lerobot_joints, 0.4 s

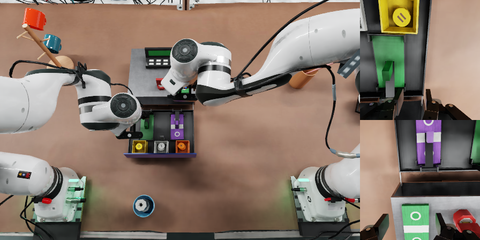R joints 14 31 49 -108 -43 127 -94, 371 9 164, 20 -2 -98, 1 100 -1, 74. L joints -8 -7 -47 -158 30 154 96, 265 226 110, 27 13 -95, -5 99 12, 38. Camera -99 22 1033, 36 1 -93, 0 -100 -1
{"right_j1.pos": 14.2, "right_j2.pos": 30.5, "right_j3.pos": 49.2, "right_j4.pos": -108.0, "right_j5.pos": -43.1, "right_j6.pos": 127.1, "right_j7.pos": -93.6, "right_grip.pos": 82, "left_j1.pos": -8.2, "left_j2.pos": -6.8, "left_j3.pos": -47.0, "left_j4.pos": -158.1, "left_j5.pos": 30.3, "left_j6.pos": 153.5, "left_j7.pos": 95.6, "left_grip.pos": 43}

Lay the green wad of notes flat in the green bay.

{"right_j1.pos": 13.1, "right_j2.pos": 36.0, "right_j3.pos": 48.8, "right_j4.pos": -102.2, "right_j5.pos": -40.8, "right_j6.pos": 125.1, "right_j7.pos": -99.4, "right_grip.pos": 83, "left_j1.pos": -9.5, "left_j2.pos": -4.5, "left_j3.pos": -46.9, "left_j4.pos": -157.9, "left_j5.pos": 27.3, "left_j6.pos": 158.8, "left_j7.pos": 97.8, "left_grip.pos": 42}
